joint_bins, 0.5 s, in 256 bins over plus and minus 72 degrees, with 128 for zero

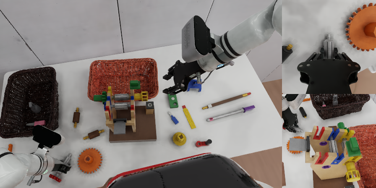R joints 49 89 -80 -92 -105 -106 151, 373 -101 297, 15 51 -85, 96 -27 1, 41. L joints -25 -69 146 95 121 51 -192, 261 306 20, 11 -6 -99, -59 -81 -2, 24. Camera 112 38 792, 44 -10 -89, -21 -98 0

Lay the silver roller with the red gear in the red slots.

128 128 128 128 128 128 128 175 118 145 120 148 109 141 130 0
